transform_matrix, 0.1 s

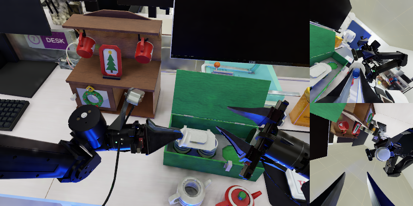R 275 -122 268, 47 88 7, -79 45 -41, 46. L 256 -17 223, 12 -99 10, -80 -3 60, 16. Camera -17 -6 607, 68 8 -72, 12 -99 0
right matrix: 0.393 -0.791 0.469 0.275 -0.138 0.454 0.880 -0.122 -0.909 -0.411 0.069 0.268; gripper: 0.046
left matrix: 0.593 -0.796 0.119 0.256 0.153 -0.034 -0.988 -0.017 0.790 0.604 0.102 0.223; gripper: 0.016

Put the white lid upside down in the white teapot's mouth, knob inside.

right matrix: 0.398 -0.834 0.381 0.260 -0.117 0.366 0.923 -0.104 -0.910 -0.412 0.048 0.249; gripper: 0.047
left matrix: 0.600 -0.792 0.114 0.256 0.212 0.020 -0.977 -0.014 0.772 0.610 0.180 0.232; gripper: 0.001
